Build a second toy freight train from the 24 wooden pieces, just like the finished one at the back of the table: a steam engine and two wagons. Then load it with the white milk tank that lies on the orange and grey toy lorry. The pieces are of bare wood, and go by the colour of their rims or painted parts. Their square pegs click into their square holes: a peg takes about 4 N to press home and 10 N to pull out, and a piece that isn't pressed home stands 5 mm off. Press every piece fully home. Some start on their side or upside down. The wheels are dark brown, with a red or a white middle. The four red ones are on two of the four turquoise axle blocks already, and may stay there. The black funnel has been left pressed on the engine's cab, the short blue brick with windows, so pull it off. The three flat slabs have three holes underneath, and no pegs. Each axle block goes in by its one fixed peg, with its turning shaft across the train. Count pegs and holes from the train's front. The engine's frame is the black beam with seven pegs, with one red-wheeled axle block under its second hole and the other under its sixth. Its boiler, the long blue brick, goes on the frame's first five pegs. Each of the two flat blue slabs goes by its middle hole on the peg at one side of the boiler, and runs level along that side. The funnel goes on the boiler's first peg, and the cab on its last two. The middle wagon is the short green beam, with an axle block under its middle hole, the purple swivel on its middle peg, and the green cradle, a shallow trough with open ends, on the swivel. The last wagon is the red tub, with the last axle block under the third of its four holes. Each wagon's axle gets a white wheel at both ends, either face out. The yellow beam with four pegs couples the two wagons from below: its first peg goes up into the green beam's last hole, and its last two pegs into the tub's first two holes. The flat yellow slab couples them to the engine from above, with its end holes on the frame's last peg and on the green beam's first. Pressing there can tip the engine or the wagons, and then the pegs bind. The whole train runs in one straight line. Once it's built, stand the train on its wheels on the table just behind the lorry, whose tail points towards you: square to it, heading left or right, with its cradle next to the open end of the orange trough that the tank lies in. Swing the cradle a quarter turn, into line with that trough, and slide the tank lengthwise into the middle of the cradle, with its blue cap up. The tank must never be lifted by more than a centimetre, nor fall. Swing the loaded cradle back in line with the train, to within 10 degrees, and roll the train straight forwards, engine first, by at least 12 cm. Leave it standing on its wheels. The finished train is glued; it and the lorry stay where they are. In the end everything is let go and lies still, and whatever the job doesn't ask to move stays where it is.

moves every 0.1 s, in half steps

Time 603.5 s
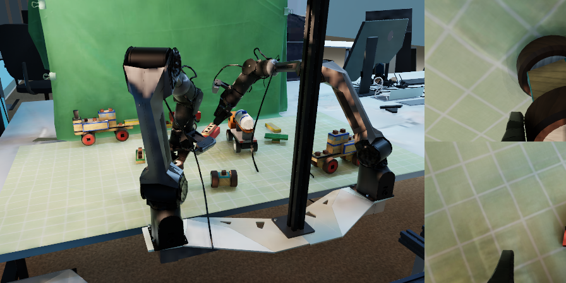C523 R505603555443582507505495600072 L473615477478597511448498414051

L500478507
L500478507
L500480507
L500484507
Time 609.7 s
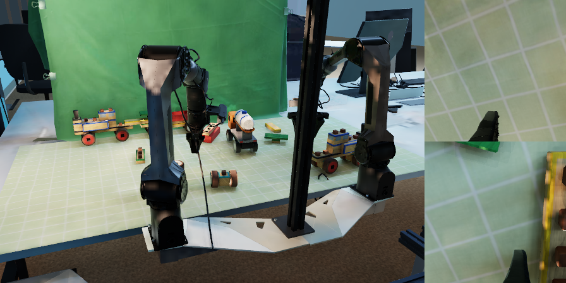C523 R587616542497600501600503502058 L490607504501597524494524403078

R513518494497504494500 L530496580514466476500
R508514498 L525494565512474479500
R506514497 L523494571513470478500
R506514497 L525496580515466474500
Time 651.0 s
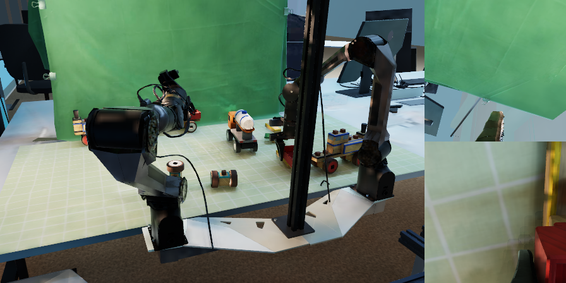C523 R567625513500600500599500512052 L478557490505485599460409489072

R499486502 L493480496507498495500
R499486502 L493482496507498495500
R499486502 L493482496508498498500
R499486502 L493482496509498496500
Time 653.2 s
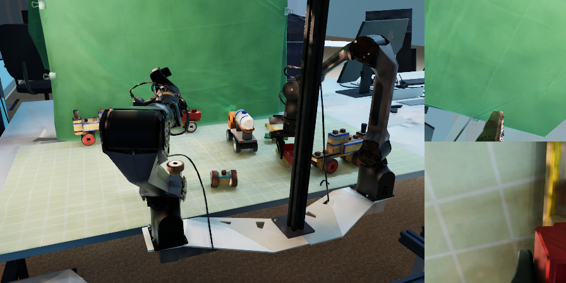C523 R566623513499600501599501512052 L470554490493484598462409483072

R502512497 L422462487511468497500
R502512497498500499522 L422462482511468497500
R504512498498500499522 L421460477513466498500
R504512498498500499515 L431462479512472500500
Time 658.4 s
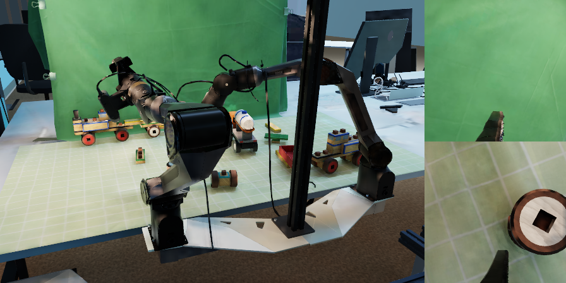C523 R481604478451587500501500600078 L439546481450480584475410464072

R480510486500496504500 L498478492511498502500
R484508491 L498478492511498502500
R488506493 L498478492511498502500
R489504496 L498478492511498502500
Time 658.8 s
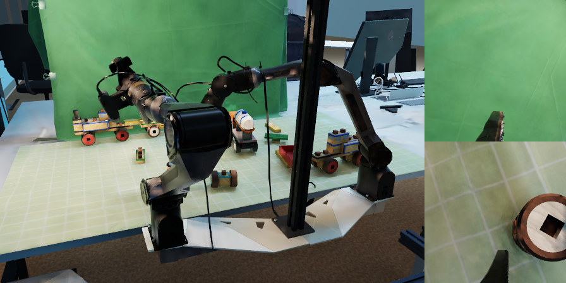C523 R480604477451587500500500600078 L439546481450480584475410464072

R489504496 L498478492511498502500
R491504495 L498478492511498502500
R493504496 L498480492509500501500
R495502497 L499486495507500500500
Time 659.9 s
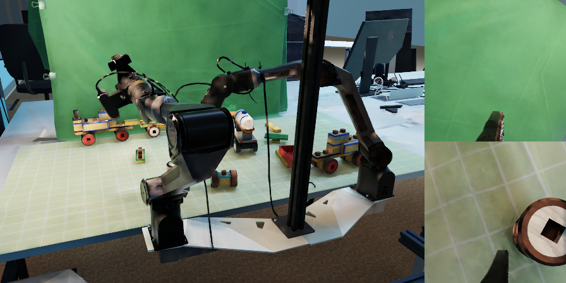C523 R479604477450587500500500600078 L439544481450477583475412461072

R495504497
R495504497
R495504497
R487520495
R479532492
R477538491
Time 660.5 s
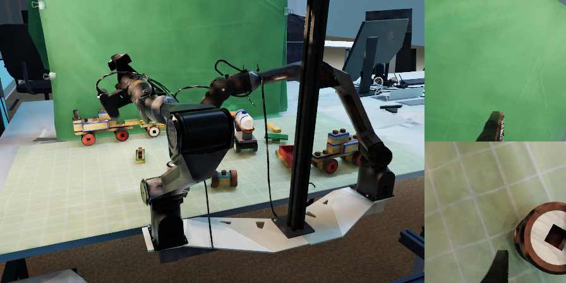C523 R478607476450587500500500600078 L439544480450477583475412460072

R483528493
R484520495
R483516497
R483516497
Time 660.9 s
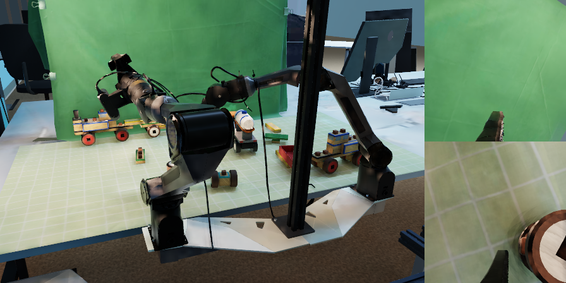C523 R476611476451587500499500600078 L439544480450476583475412460072

R486516496
R489514496
R488514497
R488514497
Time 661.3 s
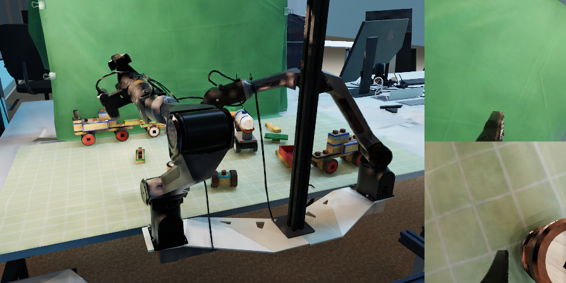C523 R474614475451587499499500600078 L439544480450476583475412460072

R489512498
R494508499
R495504497
R497500498
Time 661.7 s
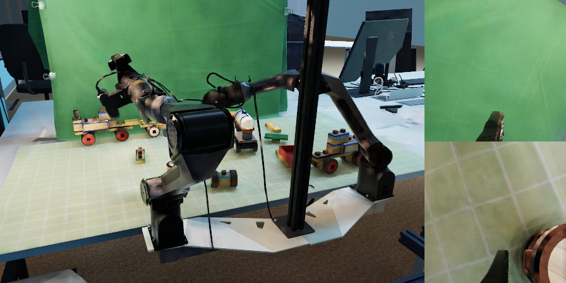C523 R474615475451587500499500600078 L439544480450476583475412460072

R497500498
hold
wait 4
R498500499499500502462
R498500499499500502462
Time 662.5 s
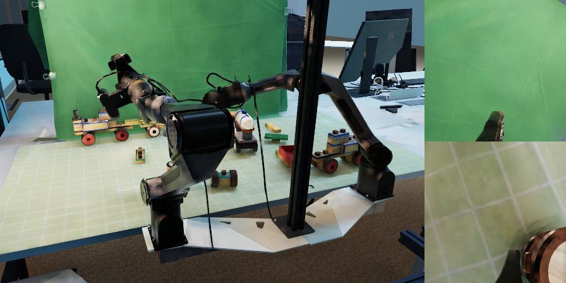C523 R473615475450586499499500600058 L439544480450476583475412460072

R500502500499500502475
R503502499500500500490
R503502499500500500490
R503502499498500499490
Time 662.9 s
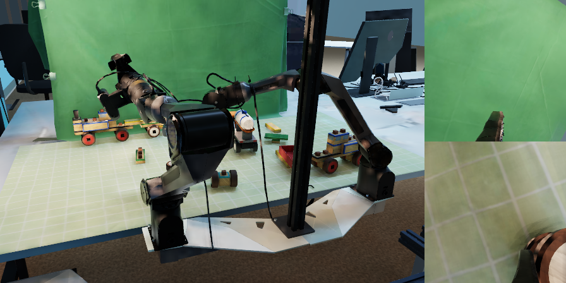C523 R473615475449586499499501600051 L439544480450476583475412460072

R503502499
hold
R503502502
R503502502
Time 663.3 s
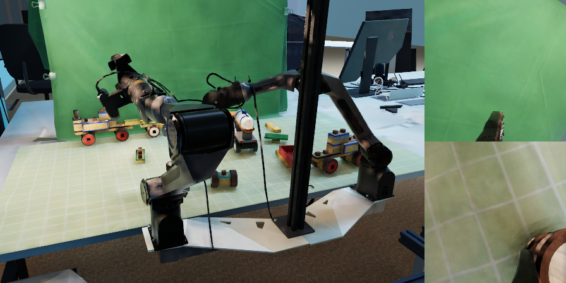C523 R473615475449586499499501600051 L439544480450476583475412460072

R503502502
R503502502
R503502502
R503502502
R503502502
R503502502
R503502502
R503502502
hold
R503478502
R504454500503500499490
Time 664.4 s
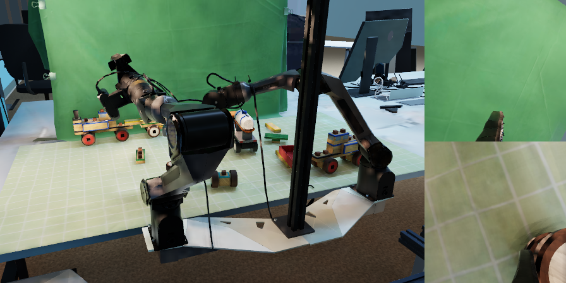C523 R473614475450586498499501600051 L439544480450476583475412460072

R517436507510492499490
R525418517517486503490
R537414524526474506490
R548418525534468506490
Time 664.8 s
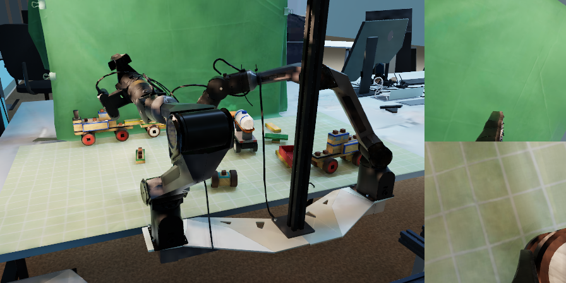C523 R477603476448586500490494599051 L439544480450476583475412460072

R558430527537464503490
R562436529538464502490
R565440528540464503490 L511510525489508498481
R565440528540464503490 L521522547477514496481
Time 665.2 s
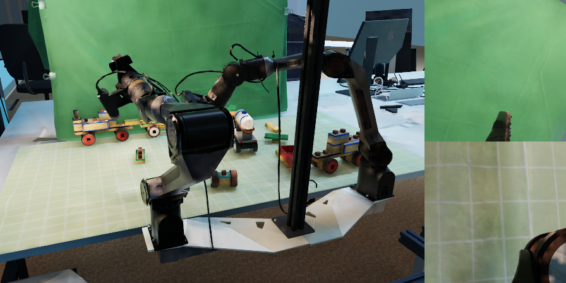C523 R487594479447585505469475592051 L440544482451477584476411462060

R565444528540464503490 L536534565466522494489
R561446526539466504490 L545546575461526491500
R543460521529476503490 L537540556468522491500
R542462520529476503490 L543540553470524492500
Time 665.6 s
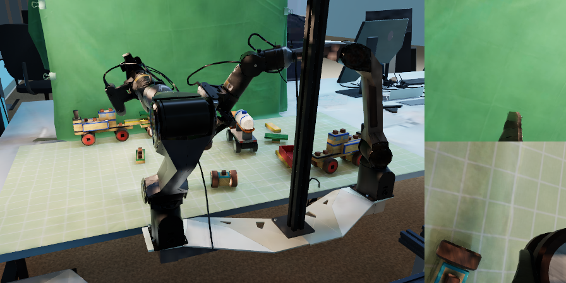C523 R496587482446583510454460579051 L446548491461493592471407480054

R546464520530474504490 L554540555469526494500
R542470520527478502490 L547536546474524494500
R544466519529476503490 L554538546473526496500
R549466519531474502490 L563540546470528496500
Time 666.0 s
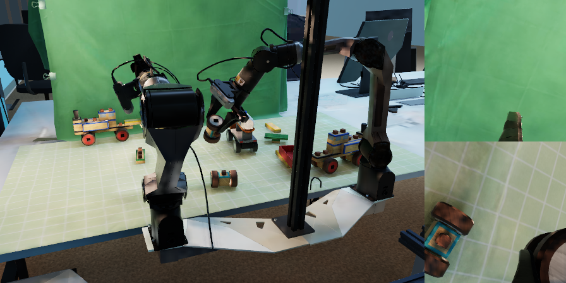C523 R504583484444582514443450566051 L454552498474505596468405497054

R542472515527478502490 L556534539474524497500
R545472517529478503490 L560536535471526497500
R552472519531476502490 L568540535470530499500
R543476518527480502490 L559536530474526501500
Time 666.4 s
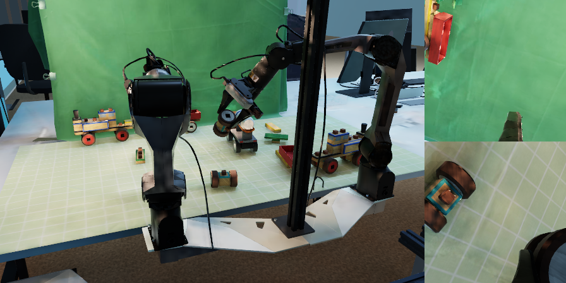C523 R512580485442580517435442550051 L463556504488518598469406513054

R545476517530478501490 L566538527474528501500
R551478516532476500490 L574538524472532500500
R543482514528480500490 L565534519475528499500
R545482515529478498490 L570534515475530499500
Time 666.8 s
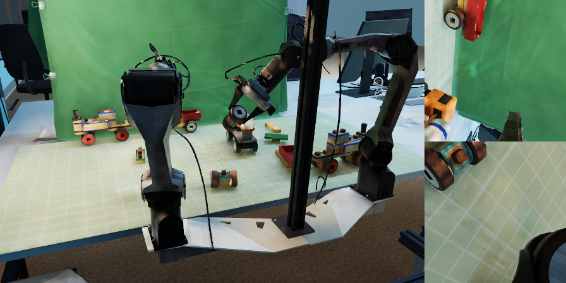C523 R520578487441578521429437532051 L472561507501530595474408529054

R549484515531476499490 L580536514473532498500
R543486514526480499490 L570532511478528499500
R547488516529478498490 L576530505478530499500
R549490515532476498490 L582532502477534500500
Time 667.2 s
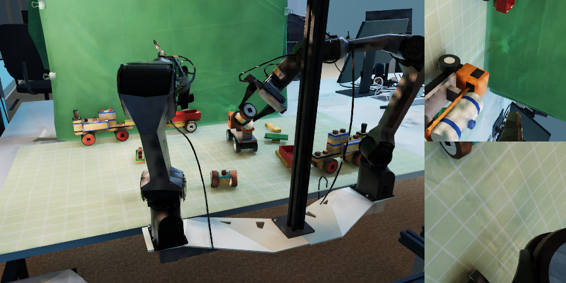C523 R528577488440576524425436514051 L483565509515540591481411542054

R543490514528480500490 L573526501479530500500
R546492513531480499490 L578528497479534500500
R548494514532478498490 L586526492479536500500
R540496512527480497490 L577522491481532501500
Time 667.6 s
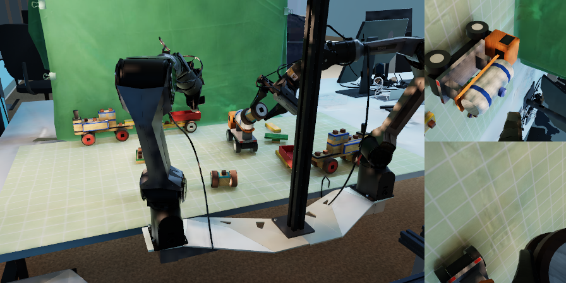C523 R536577490438574527423437495051 L494568509529548583491415552054

R542498511530478497490 L580522486479534500500
R549500512533478496490 L586522483479536500500
R540500512529482498490 L575520483482532499500
R537500512527482497490 L579520476482534499500
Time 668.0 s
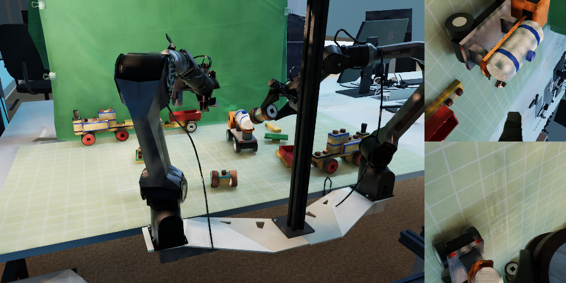C523 R543578491437571530423441476051 L505570508541554573502419559054

R535502511527482497490 L585518473482538499500
R530500508523486497490 L575514474485534498500
R517498507516492500490 L576512468485536498500
R506494506508496502490 L582512462485540498500
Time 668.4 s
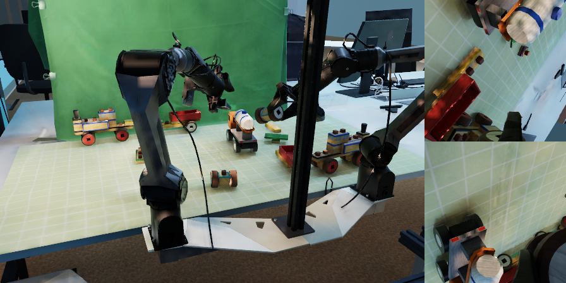C523 R548579491436569532424445465051 L516571504553559562513423562054

R501494505 L573510466486534496500
R498492503 L570510464486534496500
R499494502 L565508464486532496500
R499494502 L563506463488532497500
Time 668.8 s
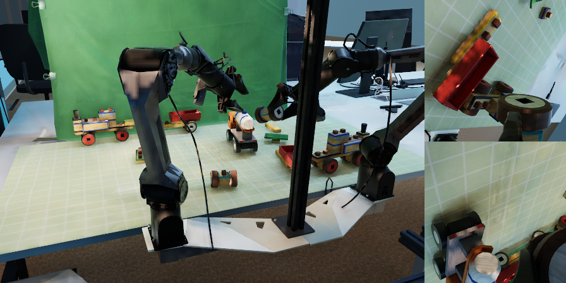C523 R548578492435569533424446463051 L526572500562561549524425562054

R499494502 L551504467490526497500
R499494502 L543504470490522497500
R499494502 L539504472490520497500
R499494502 L536504475490518497500
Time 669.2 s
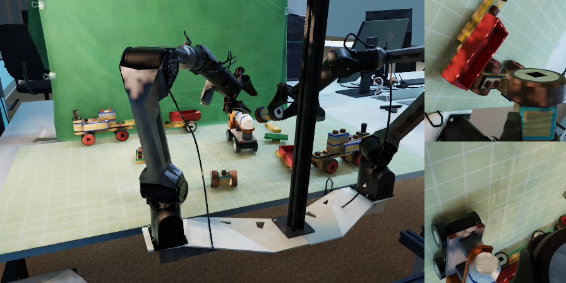C523 R548578492435569533424446463051 L531572497567562541530427561054

R499496502 L532504477490516497500
L529502478491514495500
L527502477491514495500
L527502477492514498500
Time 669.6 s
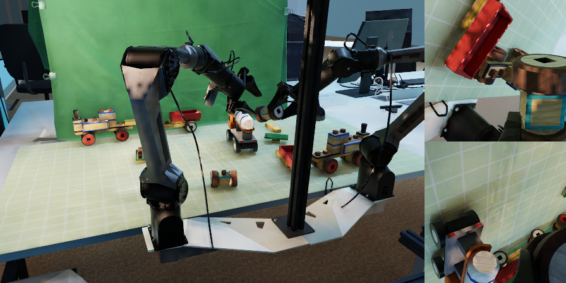C523 R548578492435568533425445463051 L534572495569562537533427560054

L526502478492514498500
L522502483492510498500
L515504486492508498500
L513502486493506496500
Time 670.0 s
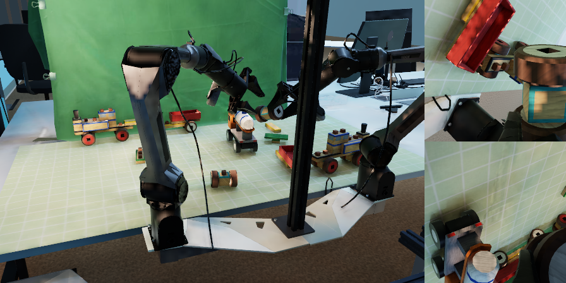C523 R548578492434568533425445463051 L535572494570562535535427559054

L512502488493506496500
L512502488492504498500
L510504487492504498500
L509504489492504498500
L509504489492504498500
L509504489492504498500
L509504489492504498500
L509504489494504499500
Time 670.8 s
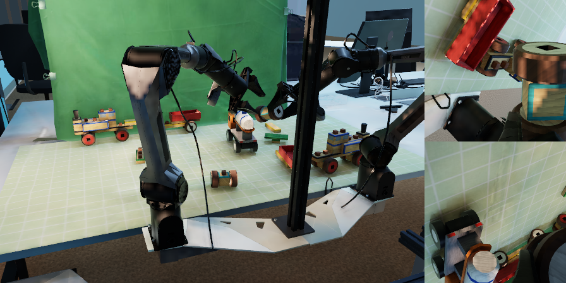C523 R548578492434568533425445463051 L536572494571562534535427559054

L509504489494504499500
L508502491494504499500
L508502493495502497500
L508502493495502497500
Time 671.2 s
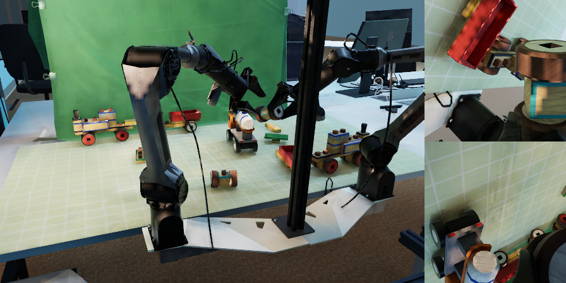C523 R548578492434568533425445464051 L536572494571562533535428559054

L507502492
L507502492
L507502492
L507502492
L507504492
L507502492
L506502494
L506504494
L518512497494502499500
L528520500494502499500
L533524503494500499500
L528520507
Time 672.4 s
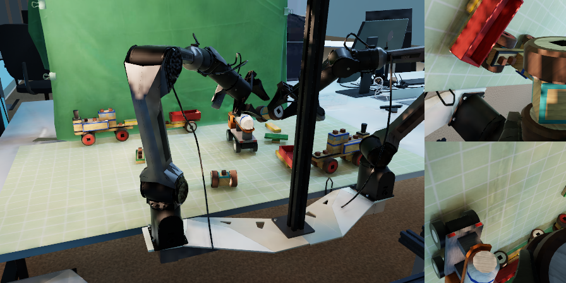C523 R548578492434568533425445464051 L539575493571563531537429560054

L523516509496496495500
L521514508
L520514505
L515512502
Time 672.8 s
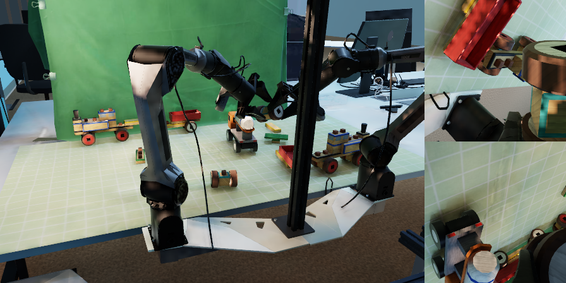C523 R548578492434568533425445464051 L542576495572562532535429561054

L513514501
L515516502
L515514502
L512512500
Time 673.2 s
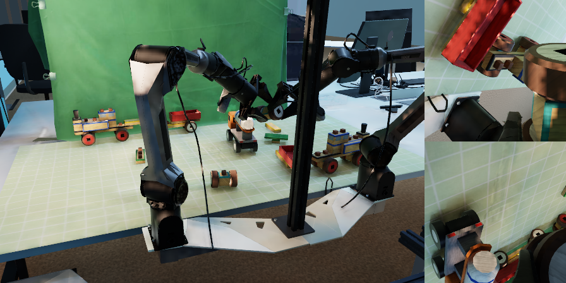C523 R548578492434568533425445464051 L543578496572562532535429561054

L507508500
L505506499
L505506499
L504506498
L504506498
L504506498
L504506498
L504506498
L504506498
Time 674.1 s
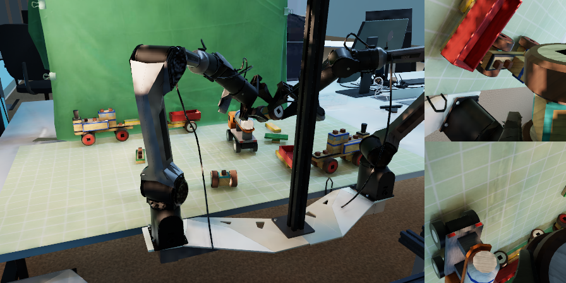C523 R548578492434568533425445464051 L544578496572562532534429561054

L504506498
L501504498
hold
hold
L501502498500500500465
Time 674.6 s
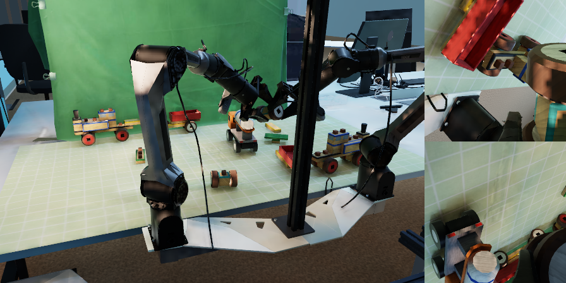C523 R548578492434568533425445464051 L544578496572562531534429562047

L501502498500500500465
L501502498500500500479
L501502498499502502489
L501502498499500502489
L501500498500500500489
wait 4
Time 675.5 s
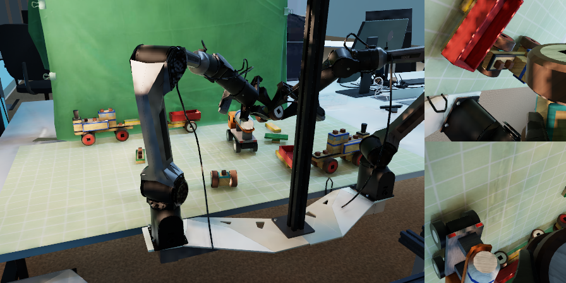C523 R548578492435568533425445464051 L544578496572562532534429561031

R500498500500500500522
R498498499500500500522
R500498500500500500515
hold
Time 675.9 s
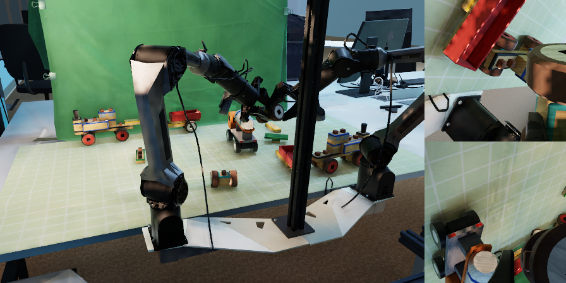C523 R548578492435568533425445464072 L544579495572562531535429561031

hold
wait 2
R515484490
R529470482
R541462478
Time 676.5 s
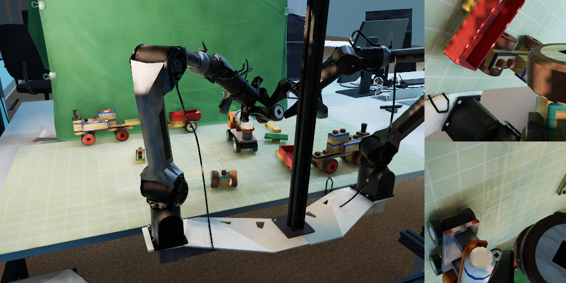C523 R550574490433567532426444463072 L544579495572562531535429562031

R549462480
R537478489499502495500
R523492497500502496500
R509500501
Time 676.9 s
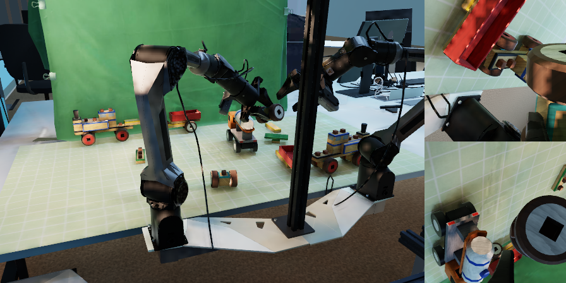C523 R554569488432566532426443463072 L544579495572562531535429562031

R505504499
R504504500
R504504500
R505504503
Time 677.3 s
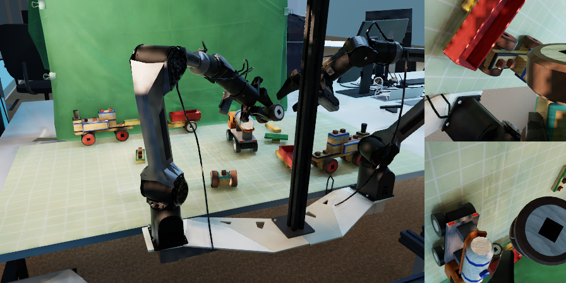C523 R555569488433566532426443463072 L544579495572562531535429562031

R505504503
R505504503
R504504500
R504504500
R504504500
R503504502
R502502501
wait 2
R503502502
R503502502
hold
R514522504499508490500 L479492520500494500490
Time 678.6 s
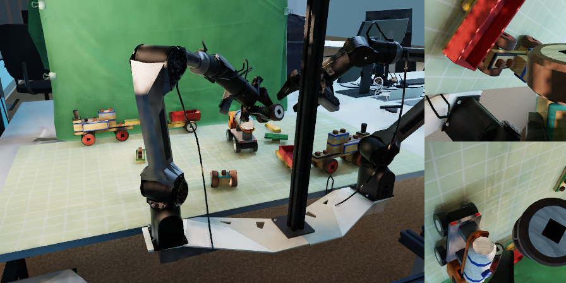C523 R555570488433567533426444464072 L544578495572562531534429561031

R526542506497514485500 L460482541503486499490
R532552509497518482500 L447476550504482498490
R537564512500520479500 L441476549504482498490
R539568516503522479500 L439474545504484498490
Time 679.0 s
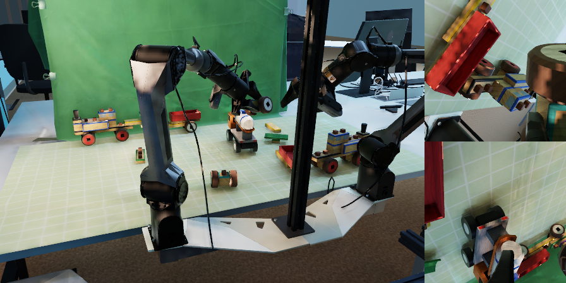C523 R560576489442572537419450471072 L535575505568560541526427563031

R543570518503524479500 L437472544504484498490
R532554516503520483500 L455478529504488498490
R528558516508520479500 L454478527504488498490
R525568517511520474500 L446474529504488498490
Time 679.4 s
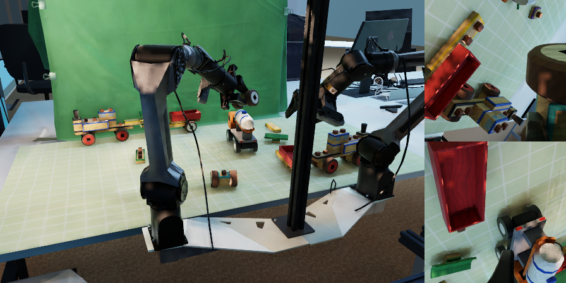C523 R564584491453576544412457479072 L526571512564558550519425563031

R525570517512520475500 L449472528504488498490
R519578518517518471500 L469480514503494499490
R514582515522516466500 L490490501
R511566513519512472500 L502498492
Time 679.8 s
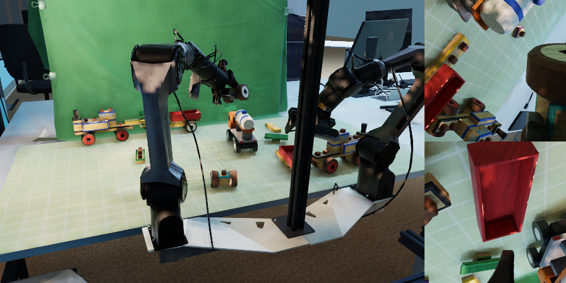C523 R566596493468578554405472485072 L520568516562557555515423562031

R512560512518510473496 L503500490
R514554513517508475500 L503500490
R515552511517506475500 L505500491
R515548511515504479500 L505500491
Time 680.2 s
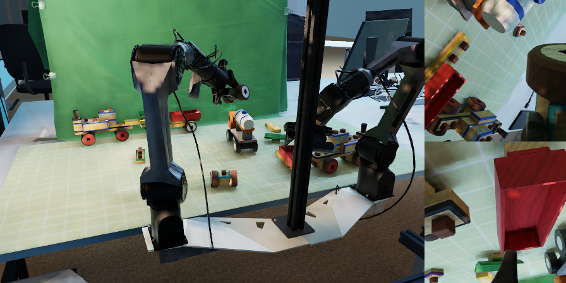C523 R567604494480577561402485487069 L520568516562557554516424563031

R514532508511502485500 L504500493
R512526507510502487500 L501500494
R512524507510500487500 L501498494
R512526507510500487500 L503498495
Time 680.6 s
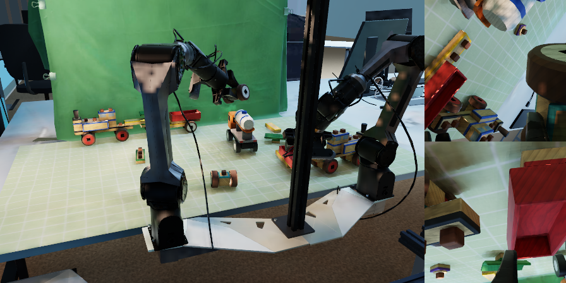C523 R568608495485575565401491488069 L520568515562557554516424563031

R514526508510500487500 L503500495
R512524507510500487500
R513524505510500487500
R511522504509498489500
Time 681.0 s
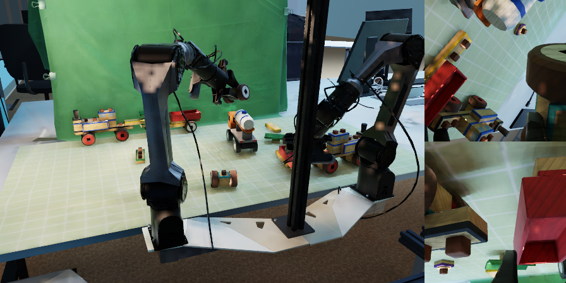C523 R568610495489573568401496488069 L520568515562557554516424563031

R511516504507498492500
R509510505504500493500
R507508504503500495500
R507508504503498495500
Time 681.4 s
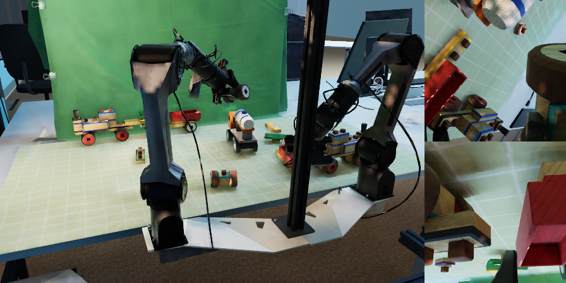C523 R569611496489572569401497488069 L520568515562557554516424562031

R508506502
R508506502
R508508502
R508506502
R510506503
R510508503
R508506502
R508506502
R507506504
R506520517
R504530528503502495500
R504536533
